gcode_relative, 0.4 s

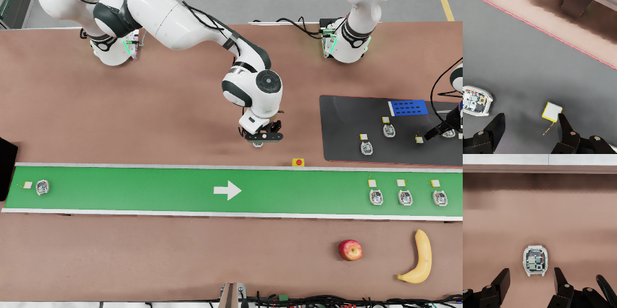R 433 116 74, 2 1 -100, 2 -100 0, 58. L 426 799 54, 1 0 -100, 40 -92 0, 67. Camera 859 22 1055, -33 -1 -94, 0 100 -2

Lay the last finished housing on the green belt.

T1 G91 G1 X-0.1 Y-0.1 Z0.0 A0.0 B0.0 C0.0 S58.6
T2 G91 G1 X-4.9 Y20.5 Z1.6 A-0.1 B0.0 C16.1 S66.5
